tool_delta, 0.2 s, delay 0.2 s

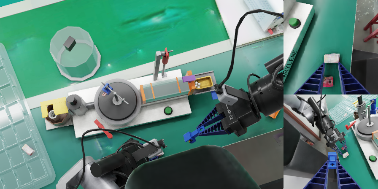R 155 911 115, -82 44 -37, -13 49 86, 19. L 36 1101 70, 58 76 31, 48 0 -88, 32. Camera 1119, 0 97 23, 100 0 0

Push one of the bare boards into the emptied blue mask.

R500500500500500500481 L550505450486512494468
